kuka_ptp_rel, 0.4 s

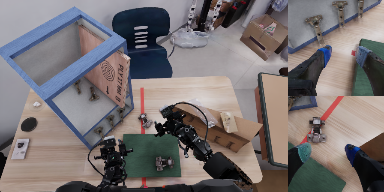R joints 21 35 -44 84 36 0 -28, 365 -83 116, 64 39 -66, 55 -83 4, 57. L joints 18 -11 21 91 -17 31 9, 275 143 67, 82 14 -56, 18 -98 2, 41. Camera -2 1 925, 52 0 -85, -2 -100 -1

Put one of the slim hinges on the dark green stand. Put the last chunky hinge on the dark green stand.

R: PTP_REL {A1 5.72, A2 -9.43, A3 -3.64, A4 -11.43, A5 -1.70, A6 0.91, A7 -2.27}
R: GRIP(56.1)
L: PTP_REL {A1 -1.85, A2 4.10, A3 -5.41, A4 -2.44, A5 1.45, A6 1.25, A7 0.96}
L: GRIP(41.5)
